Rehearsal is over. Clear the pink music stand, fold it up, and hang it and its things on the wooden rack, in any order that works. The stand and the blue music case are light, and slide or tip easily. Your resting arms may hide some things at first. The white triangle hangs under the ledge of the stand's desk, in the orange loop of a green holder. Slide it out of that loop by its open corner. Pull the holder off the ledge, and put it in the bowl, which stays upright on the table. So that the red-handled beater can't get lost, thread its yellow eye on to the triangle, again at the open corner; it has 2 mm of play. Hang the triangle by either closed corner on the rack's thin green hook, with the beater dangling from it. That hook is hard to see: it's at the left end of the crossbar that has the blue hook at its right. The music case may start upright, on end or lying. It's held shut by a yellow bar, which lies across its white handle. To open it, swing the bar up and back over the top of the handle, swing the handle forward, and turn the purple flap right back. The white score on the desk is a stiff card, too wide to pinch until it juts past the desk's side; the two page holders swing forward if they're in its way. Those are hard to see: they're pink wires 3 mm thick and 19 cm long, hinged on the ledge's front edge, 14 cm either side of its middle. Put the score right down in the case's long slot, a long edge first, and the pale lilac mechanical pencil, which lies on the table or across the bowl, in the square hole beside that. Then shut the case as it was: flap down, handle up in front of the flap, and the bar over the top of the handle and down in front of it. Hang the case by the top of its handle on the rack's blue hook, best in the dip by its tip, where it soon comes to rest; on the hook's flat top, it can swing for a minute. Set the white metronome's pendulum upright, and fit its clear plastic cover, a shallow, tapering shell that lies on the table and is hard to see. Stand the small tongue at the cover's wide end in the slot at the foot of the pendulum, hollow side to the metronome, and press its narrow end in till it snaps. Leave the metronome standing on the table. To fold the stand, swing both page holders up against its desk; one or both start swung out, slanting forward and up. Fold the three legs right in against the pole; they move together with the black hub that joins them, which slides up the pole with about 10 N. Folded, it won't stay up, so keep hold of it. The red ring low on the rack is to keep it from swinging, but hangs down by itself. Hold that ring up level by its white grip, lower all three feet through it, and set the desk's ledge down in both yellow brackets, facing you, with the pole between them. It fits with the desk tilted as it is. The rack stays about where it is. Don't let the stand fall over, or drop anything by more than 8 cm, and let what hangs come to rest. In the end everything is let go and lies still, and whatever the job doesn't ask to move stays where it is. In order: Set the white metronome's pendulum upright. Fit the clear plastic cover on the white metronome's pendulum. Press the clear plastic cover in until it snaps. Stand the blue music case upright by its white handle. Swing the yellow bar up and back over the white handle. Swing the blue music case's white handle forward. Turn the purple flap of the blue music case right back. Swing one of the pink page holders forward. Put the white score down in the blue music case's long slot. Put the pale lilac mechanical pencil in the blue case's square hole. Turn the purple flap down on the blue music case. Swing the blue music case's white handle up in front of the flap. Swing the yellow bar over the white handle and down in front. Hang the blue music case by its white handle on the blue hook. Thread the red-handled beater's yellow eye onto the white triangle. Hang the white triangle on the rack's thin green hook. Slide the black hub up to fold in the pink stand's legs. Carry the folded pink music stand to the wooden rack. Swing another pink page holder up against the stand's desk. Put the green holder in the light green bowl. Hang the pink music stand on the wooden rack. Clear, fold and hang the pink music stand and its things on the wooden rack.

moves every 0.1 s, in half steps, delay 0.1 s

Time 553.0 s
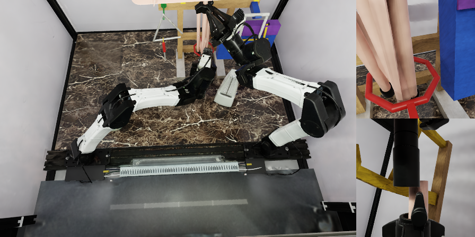C567 R523606388438447557574483565017 L529671393523518596597503476051

R504482524497498501490
R501478524497498501490
R500476522497496501490
R497478519
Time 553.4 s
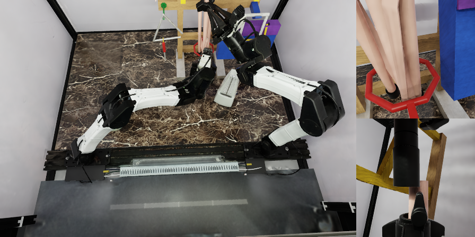C567 R525607392438450560575486565017 L529671393523518596597502476051

R498480518497494501490
R496482517
R496484517499494502490
R497484515500494500490
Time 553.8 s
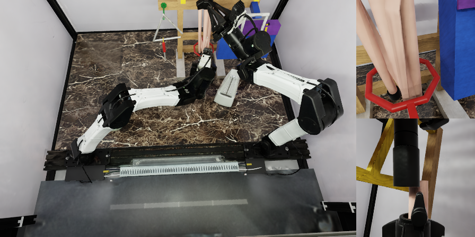C567 R525607395438452562575489566017 L529671393523518596597502476051

R497482515502494501490
R501482513502496501490
R501480510503496502490
R502482508503496502490
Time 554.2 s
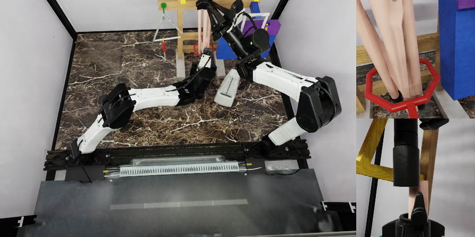C567 R525610398437455564574491566017 L529671393523518596597502476051

R502482508505494503490
R502484508505494503490
R503488509505496503490
R504488505507496504490
